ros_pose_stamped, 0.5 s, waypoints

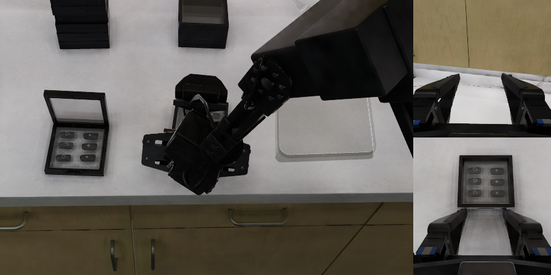R 415 -133 18, 63 -20 -75, -28 -96 3, 58. L 292 313 488, 99 7 10, 7 -100 -2, 65. Camera 1 0 701, 53 -19 -83, -21 -97 9
right_pose: {position: {x: 0.4145, y: -0.1332, z: 0.0182}, orientation: {x: 0.927, y: -0.129, z: 0.346, w: 0.062}}
right_gripper: {position: 0.0576}
left_pose: {position: {x: 0.2917, y: 0.3126, z: 0.4876}, orientation: {x: -0.670, y: -0.018, z: -0.742, w: 0.031}}
left_gripper: {position: 0.0652}

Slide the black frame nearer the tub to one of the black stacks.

right_pose: {position: {x: 0.4704, y: -0.1497, z: 0.0207}, orientation: {x: 0.925, y: -0.134, z: 0.350, w: 0.061}}
right_gripper: {position: 0.0565}
left_pose: {position: {x: 0.2918, y: 0.3125, z: 0.4877}, orientation: {x: -0.670, y: -0.017, z: -0.742, w: 0.032}}
